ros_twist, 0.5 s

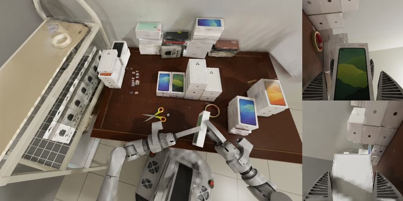R 369 30 134, 47 88 10, 17 2 -99, 98. L 326 60 129, 64 -76 10, -17 -1 99, 118. Base. Camera 127 163 756, 37 24 -90, 42 -90 -7

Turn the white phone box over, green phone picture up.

right_twist: {linear: {x: 0.000, y: 0.000, z: 0.000}, angular: {x: 0.00, y: 0.00, z: 0.00}}
right_gripper: {position: 0.058}
left_twist: {linear: {x: 0.016, y: -0.022, z: -0.004}, angular: {x: 0.01, y: 0.00, z: 0.00}}
left_gripper: {position: 0.119}
cmd_vel: {linear: {x: 0.000, y: 0.000}, angular: {z: 0.000}}
